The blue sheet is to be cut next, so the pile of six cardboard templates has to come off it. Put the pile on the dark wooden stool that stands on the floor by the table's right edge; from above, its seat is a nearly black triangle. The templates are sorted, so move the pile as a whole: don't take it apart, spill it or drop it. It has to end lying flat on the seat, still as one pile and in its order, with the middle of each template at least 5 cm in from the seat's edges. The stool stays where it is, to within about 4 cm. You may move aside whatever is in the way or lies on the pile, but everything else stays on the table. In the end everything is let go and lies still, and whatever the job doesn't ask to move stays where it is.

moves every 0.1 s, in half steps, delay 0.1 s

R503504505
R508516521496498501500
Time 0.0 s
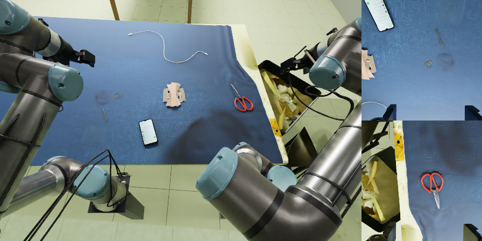C558 R612635390497589546400499496087 L410628388502586550400503499087

R516538546489496503500
R521566577482492503500
R525598607476490504500
R519632637472488504500
R506670660466486503500
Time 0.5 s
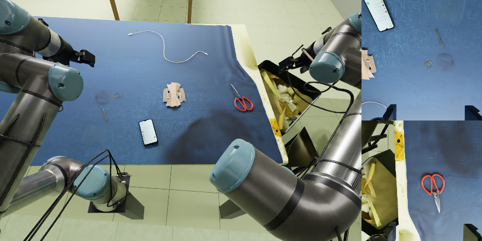C558 R614642398495592540400497494087 L410628388502586550400503499087

R487708675463484500500
R481670636471486498500
R463696637470484496500
R441718631469484493500
R448676602474488495500
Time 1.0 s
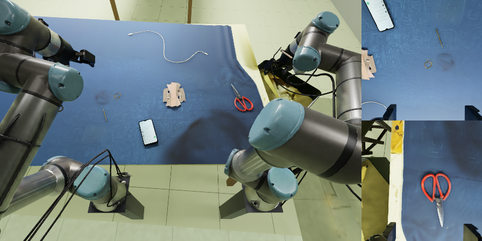C558 R613668420492597523401495487087 L410628388502586550400503499087

R429702600473486492500
R416718590474486490500
R430674569479488492500
R422686561480488490500
R420680548481488488500
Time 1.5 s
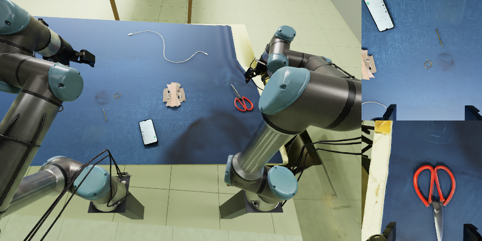C558 R603698435495599509402496480087 L410628388502586550400503499087

R422670538482488489500
R436640527486490492500
R455596518492494493500
R472558511495496496500
R486530506
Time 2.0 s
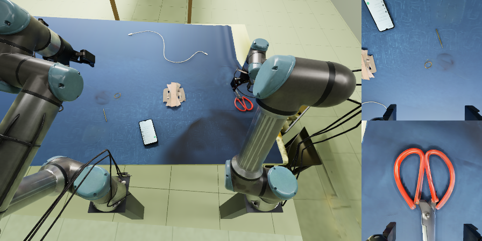C558 R593721440499600500403499475087 L410628388502586550400503499087

R493514504
R497506503
hold
hold
hold
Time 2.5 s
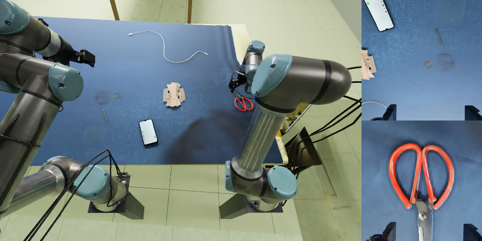C558 R592724441500600500403500475087 L410628388502586550400503499087

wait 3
R502516501
R505550504
R507568504
R506562502
R504546499
R502528499
R502514499
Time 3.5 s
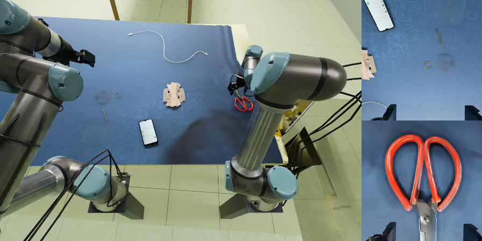C558 R592731442500600500403500475087 L410628388502586550400503499087

R502508499
R502504499
R501504498
R501502498
hold
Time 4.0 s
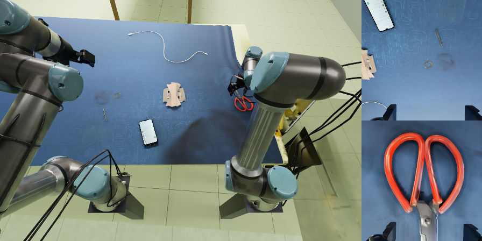C558 R593732442500600500403500475087 L410628388502586550400503499087

hold
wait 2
R500498500500498500460
R500498500500498500460
R500498500500498500460
hold
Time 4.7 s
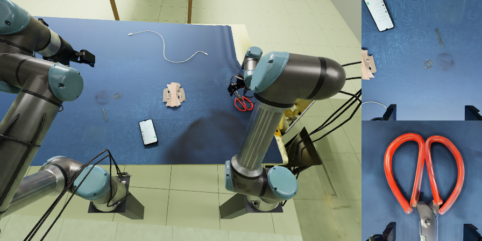C558 R593732441500600500403500474087 L410628388502586550400503499087

R500498500500500500460
R500498500500500500460
R499498502500500500460
R499498502500500500460
R499498502500500500460
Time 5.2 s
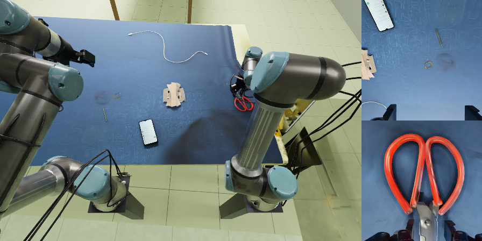C558 R593732441500600499403500474038 L410628388502586550400503499087

R499500502500500500467
R500500500500500500474
R500500500500500500474
R500502500500500500474
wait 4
R500488500
R498474499
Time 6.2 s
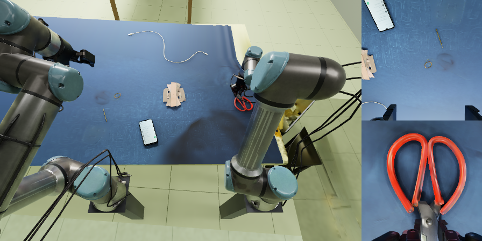C558 R593732442500600499403500474025 L410628388502586550400503499087

R490458507500488500490
R482442518500478500490
R469436528502462501490
R460434536500452500490
R455434541500444500490
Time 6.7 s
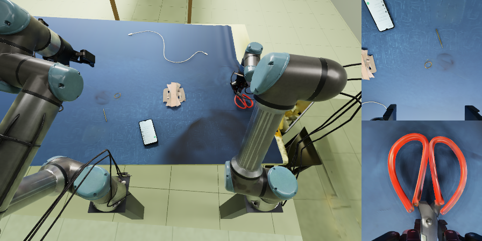C558 R591726443500600499406500466025 L410628388502586550400503499087

R452436544500440500490
R455444541500444500490
R460452536500450500490
R472468525500464500490
R481480515500478500490
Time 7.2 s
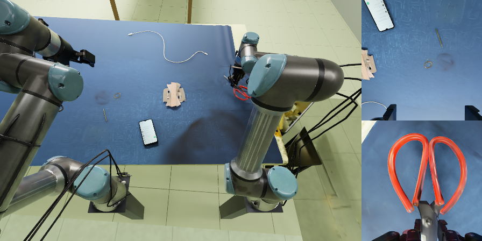C558 R584718449500600499419500441025 L410628388502586550400503499087

R490490507500488500490
R495494503
hold
hold
hold
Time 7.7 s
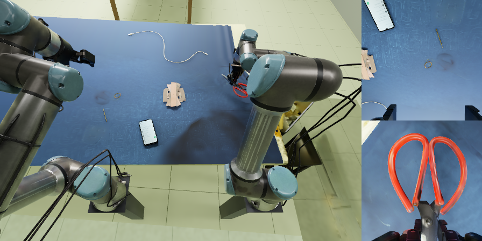C558 R583716451500600500423500436025 L410628388502586550400503499087

hold
R492502512500494500490
R473506544500478500490
R442516587500456500490
R403528632500432500490
R364544667500410500490
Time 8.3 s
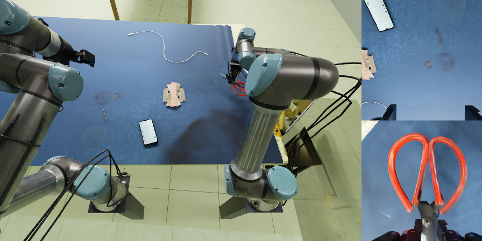C558 R580716456500600500429500429025 L410628388502586550400503499087

R330558684500394500490
R358552644500414500490
R345562634500410500490
R343566617500414500490
R346568601500418500490
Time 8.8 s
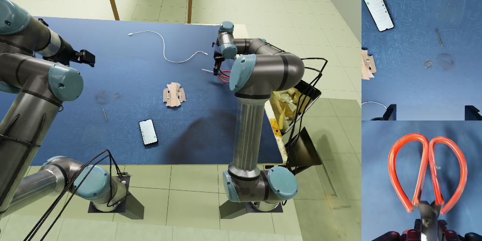C558 R559723479500600500469500405025 L410628388502586550400503499087

R369560579500432500490
R408544551500452500490
R444528530500472500490
R471516514500486500490
R488508507500494500490
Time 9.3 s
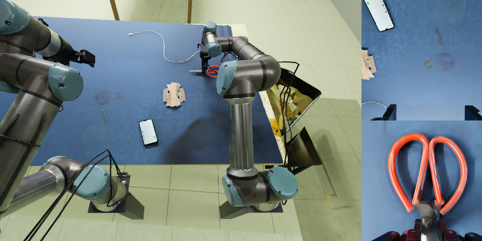C558 R541731490500600500501500400025 L410628388502586550400503499087

R495506503
R498504501
hold
hold
hold
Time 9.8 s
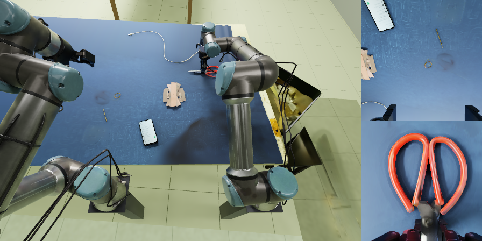C558 R540731491500600500503500400025 L410628388502586550400503499087

hold
hold
R502498501500500500525
R502498501500500500525
R502498501500500500525
R502498501500500500525
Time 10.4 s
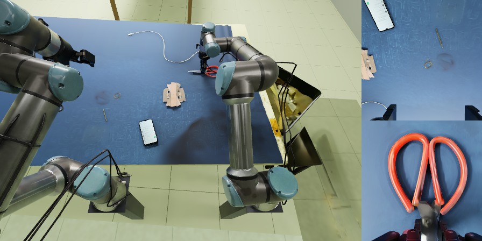C558 R540732491500600500503500400025 L410628388502586550400503499087

R500498500500500500524
R500500500500500500510
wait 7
R500486500
R500472500
R497450497503492497500
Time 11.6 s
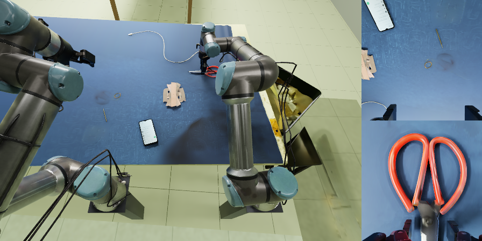C558 R540731491500600499503499400050 L410628388502586550400503499087

R492428491507484492500
R485428485510472486509
R477432479514462481509
R474440476515456475514
R470446475518452474514
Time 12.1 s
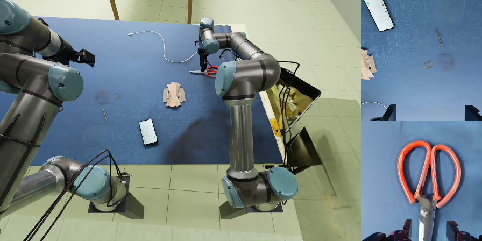C558 R539722490505600503512503401052 L410628388502586550400503499087

R470448473518450472515
R468450472518448472510
R468450472518448472513
R468452472518448472510
R468452472518448472513
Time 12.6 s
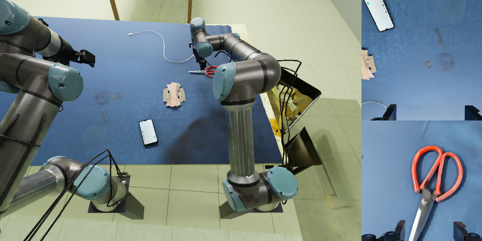C558 R534715486516597516538508408068 L410628388502586550400503499087

R468452472518448472510
R468452472518448472513
R468452472518448472510
R472456475517454476511
R475462478514460479508
